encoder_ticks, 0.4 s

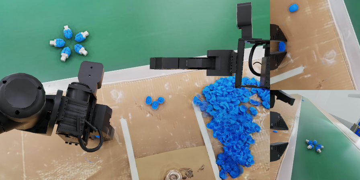R joints -11 -18 -14 -103 -95 83 -11, 449 -80 129, 34 87 -36, 29 -46 -84, 29. L joints -80 44 -101 -112 150 37 70, 335 89 13, 0 0 -100, -35 -94 0, 23. Camera 151 31 768, 35 -7 -93, -19 -98 0
1923,1843,1888,877,963,2998,1921,29,1132,2553,902,778,3755,2464,2850,23

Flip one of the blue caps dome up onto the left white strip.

1922,1793,1943,921,894,2964,1940,30,1143,2666,931,627,3610,2433,2776,16
